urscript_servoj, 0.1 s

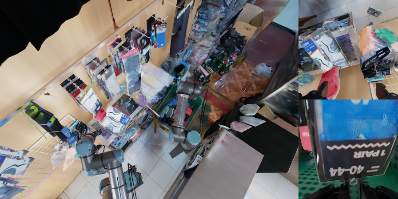R joints 46 -17 87 -169 -99 21, 553 -706 -315, 0 -21 -98, 91 40 -9, 18. L joints 73 -126 112 -104 -83 -15, 376 364 426, 48 -2 -88, 1 100 -1, 88. Camera -45 150 1501, 37 -22 -90, -52 -86 0
servoj([0.8116, -0.2968, 1.5239, -2.9472, -1.7242, 0.3742]) # right
rq_move(202) # right
servoj([1.2744, -2.1997, 1.9572, -1.8144, -1.4439, -0.2618]) # left
rq_move(0) # left

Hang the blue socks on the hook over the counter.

servoj([0.8160, -0.5898, 1.7680, -2.9106, -1.7123, 0.3658]) # right
rq_move(255) # right
